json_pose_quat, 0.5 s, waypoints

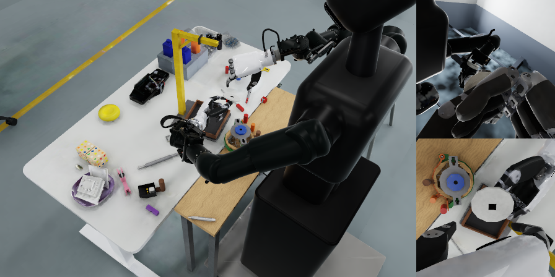R 362 -3 283, 15 26 -95, 64 71 30, 72, tips -14 99 193, -13 193 199, -26 128 150, -48 134 143, -69 139 137. L 364 32 235, -43 -81 39, 76 -56 -33, 17, tips 57 136 191, 60 177 200, 60 135 146, 80 139 136, 101 145 128. Camera -145 775 1143, 40 -48 -78, -77 -64 0
{"right": {"position": [0.362, -0.003, 0.283], "rotation": [0.026, 0.351, 0.924, 0.151], "gripper": 0.072, "thumb": [-0.014, 0.099, 0.193], "index": [-0.013, 0.193, 0.199], "middle": [-0.026, 0.128, 0.150], "ring": [-0.048, 0.134, 0.143], "little": [-0.069, 0.139, 0.137]}, "left": {"position": [0.364, 0.032, 0.235], "rotation": [0.292, 0.413, 0.363, -0.782], "gripper": 0.017, "thumb": [0.057, 0.136, 0.191], "index": [0.060, 0.177, 0.200], "middle": [0.060, 0.135, 0.146], "ring": [0.080, 0.139, 0.136], "little": [0.101, 0.145, 0.128]}}

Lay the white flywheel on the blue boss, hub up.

{"right": {"position": [0.360, 0.016, 0.280], "rotation": [0.026, 0.337, 0.926, 0.171], "gripper": 0.077, "thumb": [-0.014, 0.100, 0.193], "index": [-0.013, 0.192, 0.199]}, "left": {"gripper": 0.000}}
